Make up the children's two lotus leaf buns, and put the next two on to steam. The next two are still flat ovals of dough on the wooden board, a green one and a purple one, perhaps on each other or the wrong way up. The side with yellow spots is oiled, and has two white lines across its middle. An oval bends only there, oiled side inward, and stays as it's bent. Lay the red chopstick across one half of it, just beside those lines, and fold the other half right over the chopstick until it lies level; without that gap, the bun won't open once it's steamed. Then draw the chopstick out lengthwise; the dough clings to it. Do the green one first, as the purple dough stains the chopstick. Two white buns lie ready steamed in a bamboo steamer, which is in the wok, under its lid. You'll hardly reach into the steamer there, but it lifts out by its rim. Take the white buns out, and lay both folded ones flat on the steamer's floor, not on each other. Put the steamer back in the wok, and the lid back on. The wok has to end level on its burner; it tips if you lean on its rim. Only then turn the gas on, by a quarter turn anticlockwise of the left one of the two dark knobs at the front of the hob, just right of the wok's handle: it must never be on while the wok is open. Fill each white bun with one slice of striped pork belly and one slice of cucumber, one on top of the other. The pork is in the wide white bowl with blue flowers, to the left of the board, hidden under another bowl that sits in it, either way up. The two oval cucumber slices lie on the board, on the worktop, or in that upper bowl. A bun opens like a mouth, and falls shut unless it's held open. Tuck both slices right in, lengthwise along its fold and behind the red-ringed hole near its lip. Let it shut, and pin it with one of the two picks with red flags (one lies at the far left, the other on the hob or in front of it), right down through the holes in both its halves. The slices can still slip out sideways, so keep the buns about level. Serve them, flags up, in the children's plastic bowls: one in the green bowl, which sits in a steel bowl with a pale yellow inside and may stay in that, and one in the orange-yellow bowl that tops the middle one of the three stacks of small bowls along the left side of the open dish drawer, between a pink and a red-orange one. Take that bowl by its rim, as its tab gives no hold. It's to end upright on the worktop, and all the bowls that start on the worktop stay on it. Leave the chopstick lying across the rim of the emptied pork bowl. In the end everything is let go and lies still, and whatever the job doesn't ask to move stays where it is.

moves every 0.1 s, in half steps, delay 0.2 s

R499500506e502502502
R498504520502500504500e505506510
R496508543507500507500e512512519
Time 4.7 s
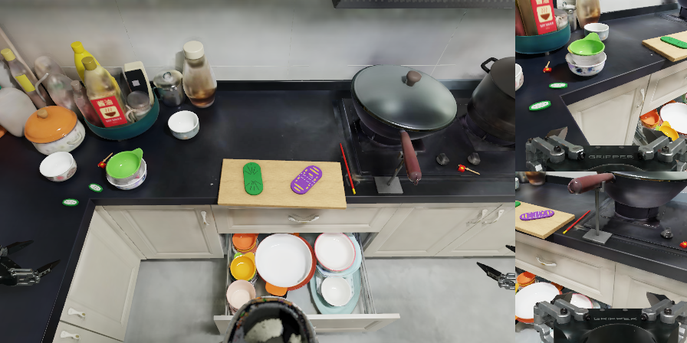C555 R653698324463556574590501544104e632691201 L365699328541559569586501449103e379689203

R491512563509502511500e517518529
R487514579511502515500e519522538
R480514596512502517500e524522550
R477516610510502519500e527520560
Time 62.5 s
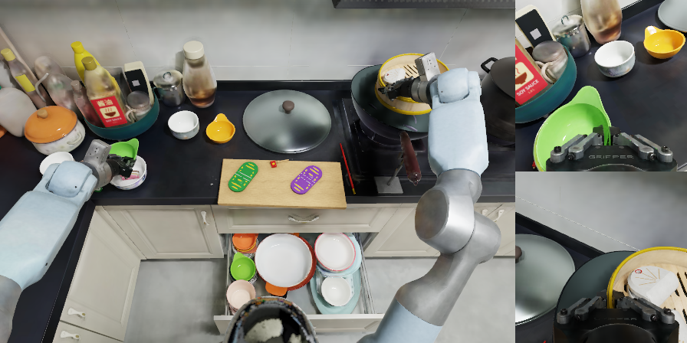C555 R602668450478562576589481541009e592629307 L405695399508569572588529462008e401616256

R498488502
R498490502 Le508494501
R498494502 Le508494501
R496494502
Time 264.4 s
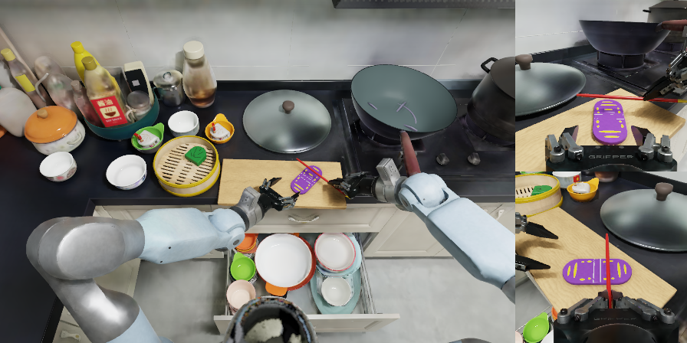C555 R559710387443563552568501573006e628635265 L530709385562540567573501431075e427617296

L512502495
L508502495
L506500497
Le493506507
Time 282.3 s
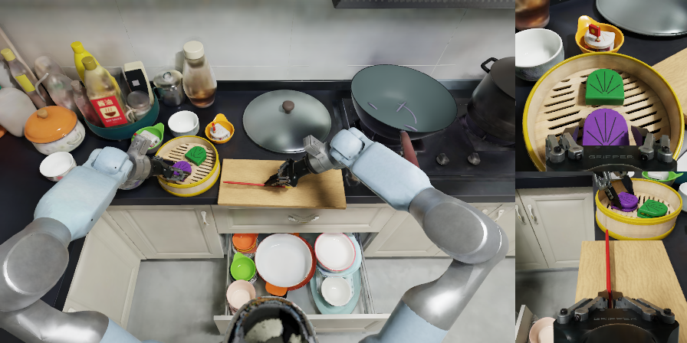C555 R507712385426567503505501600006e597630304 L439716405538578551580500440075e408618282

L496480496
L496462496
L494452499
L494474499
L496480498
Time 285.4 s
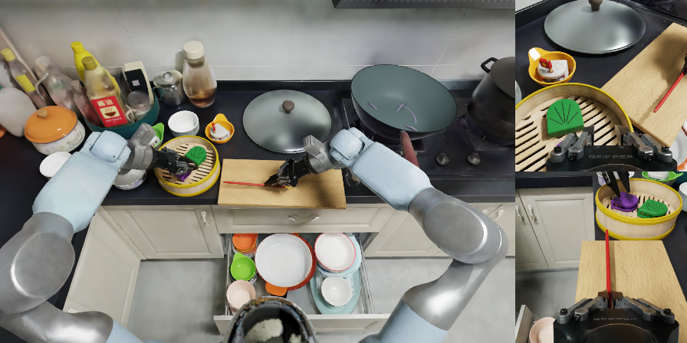C555 R507712385426567503505501600006e597630304 L454703398554575537557499418030e413616282

L541506490502522498500
L559504483502532498500
L541506488500522498500
L543504488502522498500
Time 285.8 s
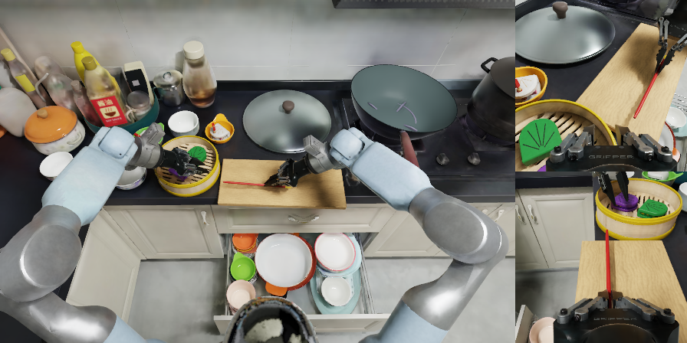C555 R507712385426567503505501600006e597630304 L466703394562574525539498408030e413618287

L557504481502532498500
L543506486500524498500
L536506493502520498500
L541504488502524498500
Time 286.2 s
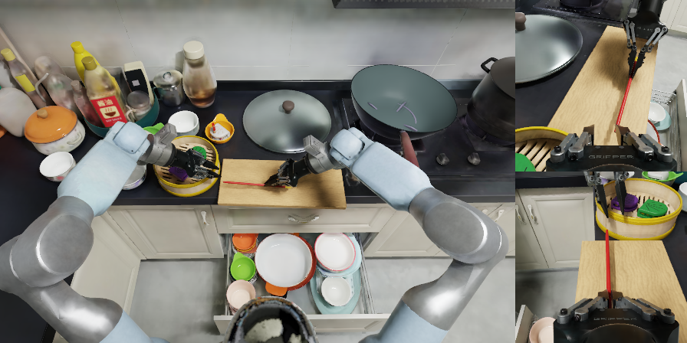C555 R507712385426567503505501600006e597630304 L475704391567573514523499403030e415620293

L545506488500524498500
L526504496500512500500
L518504496502510500500
L521502492502512500500
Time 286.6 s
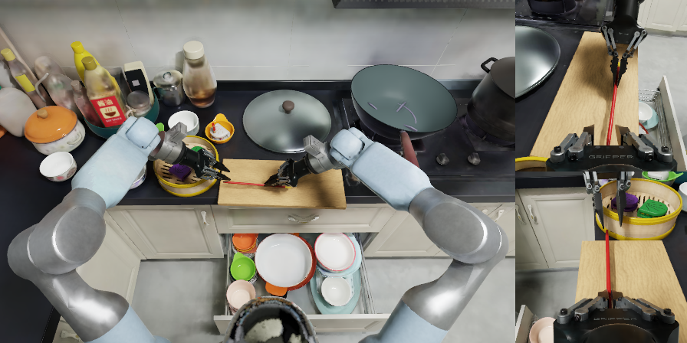C555 R507712385426567503505501600006e597630304 L482704389570572505509499400030e418623298

L523504492500512500500
L520502494500510500500e497514514
L516502497500508498500e493514513
L514500497500506498500
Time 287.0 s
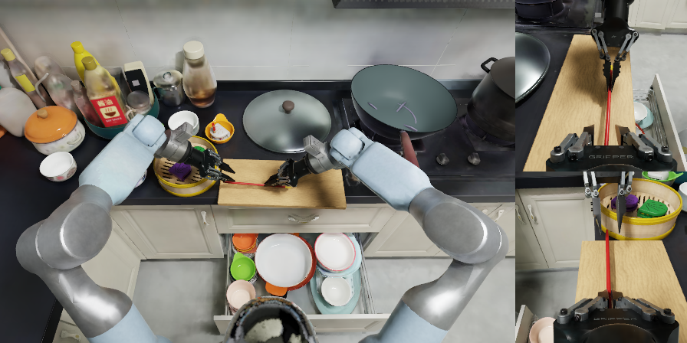C555 R507712385426567503505501600006e597630304 L486705387570572501501500400030e419624300

L510502497500506500500
L512502497500506500500
L512504497500506500500
L510504497
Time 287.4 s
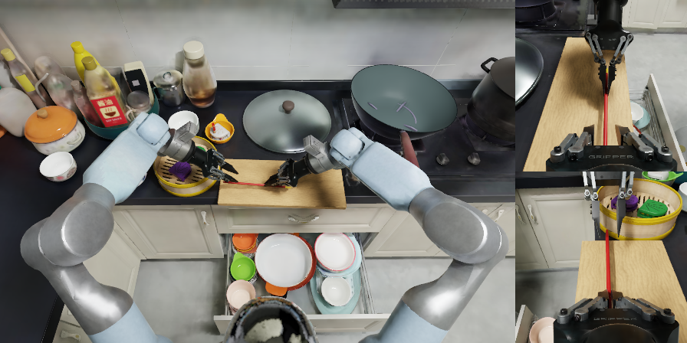C555 R507712385426567503505501600006e597630304 L488704387570571498497500400030e419625301

L506502497
Le492508503
Le492508503
hold
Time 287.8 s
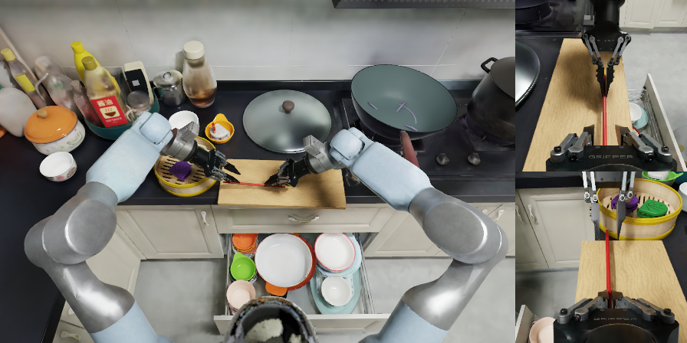C555 R507712385426567503505501600006e597630304 L489705386570571497495500400030e419626302

hold
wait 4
L510510501
L522520500
L528528496500502498500
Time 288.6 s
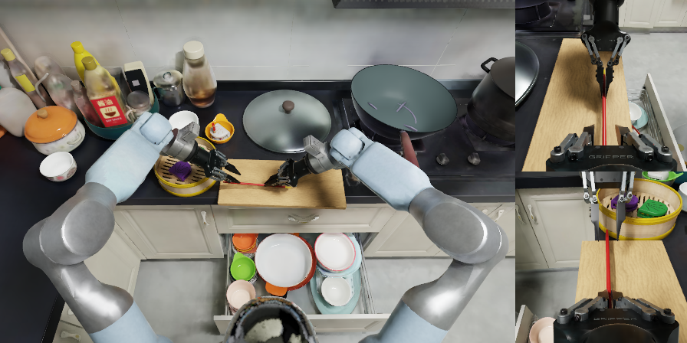C555 R507712385426567503505501600006e597630304 L490705387570571497496500400030e419626303

L530526495
L528526496
L530524495
L520516496
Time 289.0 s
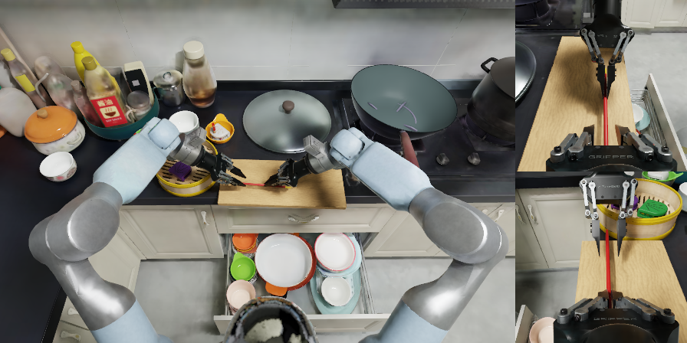C555 R507712385426567503505501600006e597630304 L495711386571571497495500400030e420627304

L508506497
L502498500500500500470
L502496500500500500470
L502498500500500500481
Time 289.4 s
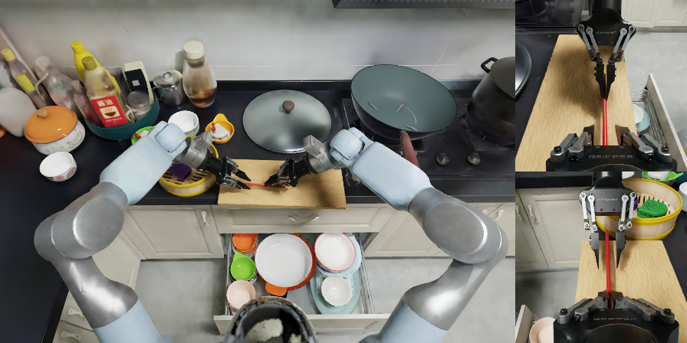C555 R507712385426567503505501600006e597630304 L497713386571571496495500400020e421628305

L502498500500500500496
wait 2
R500500500500500500523
R498500500500500500523
R498500500500500500518
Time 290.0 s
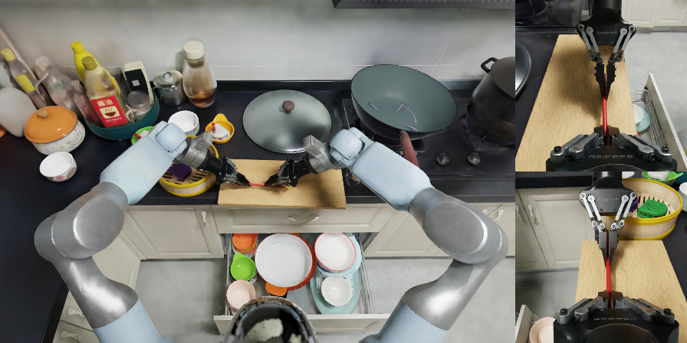C555 R507712385426567503505501600009e597630304 L498713386571571496495500400005e421628305

R500500500500500500505
hold
hold
hold
